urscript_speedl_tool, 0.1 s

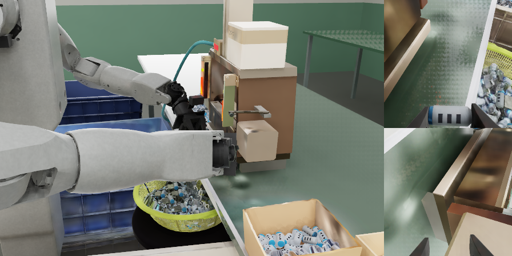R 88 420 909, 17 44 88, 3 -90 44, 32. L 26 459 1107, 42 48 -77, -86 -5 -51, 33. Camera 527, 0 35 93, 100 0 0

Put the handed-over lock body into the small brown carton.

speedl(in_tool([0.091, 0.066, 0.177, -0.42, 0.21, -0.22]), a=5) # right
rq_move(162) # right
speedl(in_tool([0.047, 0.029, 0.197, -0.82, -0.02, 0.43]), a=5) # left
rq_move(255) # left
